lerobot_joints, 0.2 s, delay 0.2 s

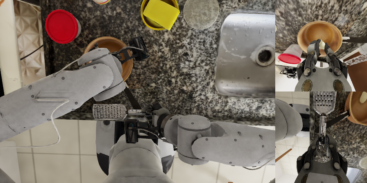R joints 3 -45 -4 -130 -5 -9 65, 231 -21 127, -10 41 -91, 99 10 -7, 20. L joints -16 -61 18 -96 -5 0 -73, 401 102 103, 1 0 -100, -90 -43 -1, 12. Camera 472 24 767, -25 -1 -97, 4 -100 0
{"right_j1.pos": 2.8, "right_j2.pos": -45.0, "right_j3.pos": -3.5, "right_j4.pos": -130.2, "right_j5.pos": -4.9, "right_j6.pos": -8.8, "right_j7.pos": 65.1, "right_grip.pos": 16, "left_j1.pos": -16.1, "left_j2.pos": -61.5, "left_j3.pos": 18.3, "left_j4.pos": -95.6, "left_j5.pos": -5.2, "left_j6.pos": -0.4, "left_j7.pos": -72.9, "left_grip.pos": 10}

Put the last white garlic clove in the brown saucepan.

{"right_j1.pos": 2.8, "right_j2.pos": -45.0, "right_j3.pos": -3.5, "right_j4.pos": -130.2, "right_j5.pos": -4.9, "right_j6.pos": -8.8, "right_j7.pos": 65.1, "right_grip.pos": 0, "left_j1.pos": -17.4, "left_j2.pos": -61.0, "left_j3.pos": 20.8, "left_j4.pos": -95.9, "left_j5.pos": -6.1, "left_j6.pos": -1.0, "left_j7.pos": -71.1, "left_grip.pos": 0}
